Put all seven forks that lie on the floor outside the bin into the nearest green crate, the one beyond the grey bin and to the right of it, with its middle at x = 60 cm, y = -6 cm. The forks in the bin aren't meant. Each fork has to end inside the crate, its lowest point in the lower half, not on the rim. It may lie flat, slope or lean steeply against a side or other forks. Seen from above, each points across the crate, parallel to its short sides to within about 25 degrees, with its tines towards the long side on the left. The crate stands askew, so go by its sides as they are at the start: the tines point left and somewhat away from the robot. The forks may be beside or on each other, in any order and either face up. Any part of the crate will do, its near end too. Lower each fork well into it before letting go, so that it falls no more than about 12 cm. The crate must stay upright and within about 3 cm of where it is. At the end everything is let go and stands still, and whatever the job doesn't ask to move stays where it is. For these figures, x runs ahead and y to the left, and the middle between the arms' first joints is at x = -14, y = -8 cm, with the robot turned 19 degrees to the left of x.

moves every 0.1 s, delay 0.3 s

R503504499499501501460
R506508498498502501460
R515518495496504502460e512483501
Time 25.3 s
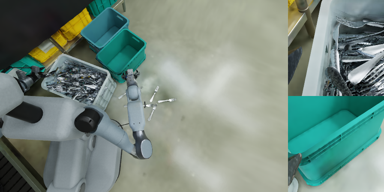C575 R468743371483558580598499521102e494698222 L300747376524560577596499471101e263701230

R520525493495505503460e516478502
R530538487491507503470
R535544485489509504483
R539547485488511504495e512488509
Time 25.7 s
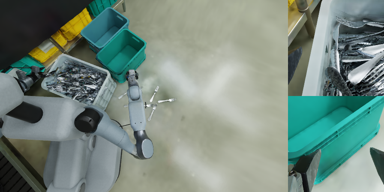C575 R472747371485560579598502517054e496695222 L300747376524560577596499471101e263701230

R541547485487512504500e517485514
R542550481485512502500
R541550480485513502500
R539547482486513502500e514493521
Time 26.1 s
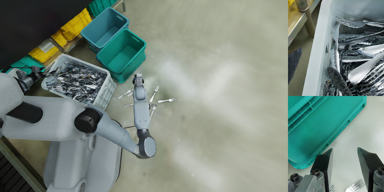C575 R483761366490569572599509505031e499691223 L300747376524560577596499471101e263701230

R540546481486513501500e518489526
R541546477485512500500
R538545476485513500500
R534539479488511499500e508501522
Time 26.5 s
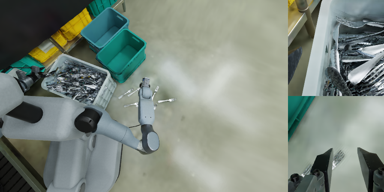C575 R499781358499582557598512485031e504690230 L300747376524560577596499471101e263701230

R527534482490509499500e510496522
R525528482491507498500
R519523486493506500500
R513518490496504500500e505496513
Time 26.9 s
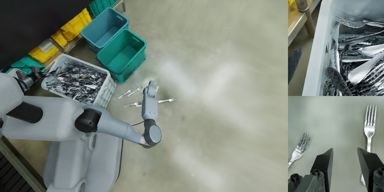C575 R516801348508593537593506464031e507690239 L300747376524560577596499471101e263701230

R511514493497503500500e508490514
R509509493497502499500
R506507495498502499500
R502504498e504494508
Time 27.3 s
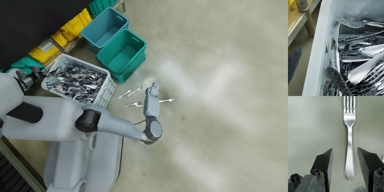C575 R522809343511595529590503457031e508690244 L300747376524560577596499471101e263701230

Re505492507
R502499500
hold
hold
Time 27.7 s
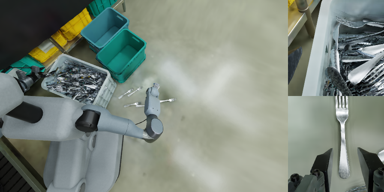C575 R524812341512596525589500455031e510689247 L300747376524560577596499471101e263701230

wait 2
R501504504
R502507508
R502517509e498510515
R503524509e498512519
R503518504
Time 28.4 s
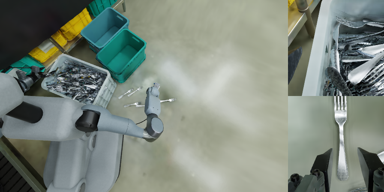C575 R525812341513596525590500456031e510688248 L300747376524560577596499471101e263701230

R502515503
R501516503
R499517501e499504512
R500511500e503497512
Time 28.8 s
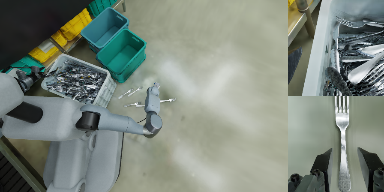C575 R526820345513596525590500456031e509693254 L300747376524560577596499471101e263701230

R502507500
R501507501
R499508500
R499508500
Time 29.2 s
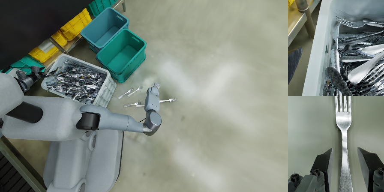C575 R526825345513596525589500455031e509695257 L300747376524560577596499471101e263701230

R500508500e501499509
R500508500e502497510
R501505499
hold
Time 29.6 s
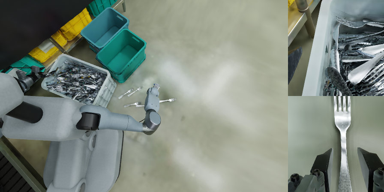C575 R526828345512596525589500455031e508696258 L300747376524560577596499471101e263701230

hold
hold
hold
R499505500
